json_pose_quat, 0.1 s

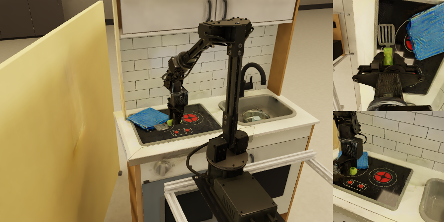R 247 45 49, -1 0 -100, 99 11 -1, 23. Camera -497 307 528, 83 -26 -49, -30 -95 0
{"arm": {"position": [0.247, 0.045, 0.049], "rotation": [0.004, -0.666, -0.746, 0.002], "gripper": 0.023}}

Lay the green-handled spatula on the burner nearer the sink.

{"arm": {"position": [0.251, 0.046, 0.054], "rotation": [-0.003, -0.663, -0.749, -0.002], "gripper": 0.000}}
